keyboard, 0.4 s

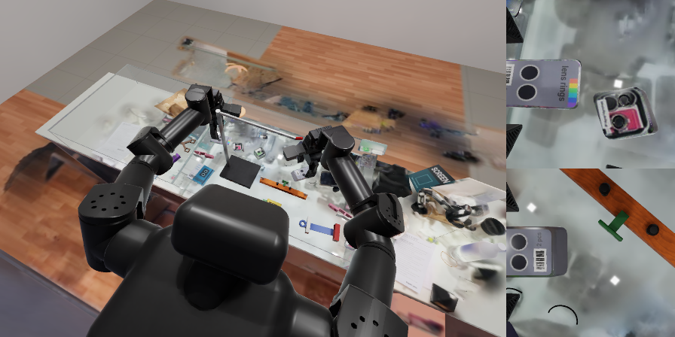R 228 836 489, -2 100 5, -30 -6 95, 72. L -176 834 698, 1 100 5, -22 5 -97, 71. Camera 894, 0 86 51, 100 0 0

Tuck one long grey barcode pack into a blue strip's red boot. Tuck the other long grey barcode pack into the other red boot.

R> d2 f7 x1 L> d1 f8 w1 x1
